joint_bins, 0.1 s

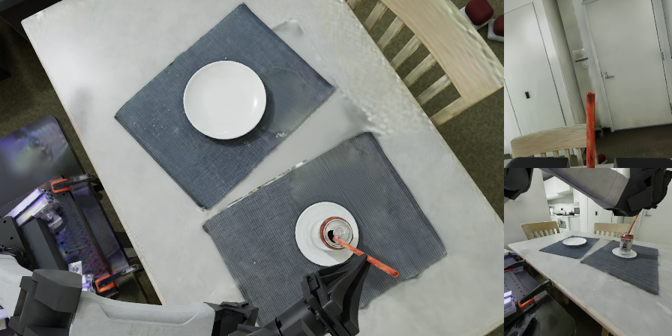R joints -40 144 118 44 -46 27, 591 -323 273, 97 12 21, 17 -96 -23, 6. Camera 469 -217 836, 9 18 -98, 86 -50 -1

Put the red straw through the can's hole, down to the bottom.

128 128 126 131 128 128 0
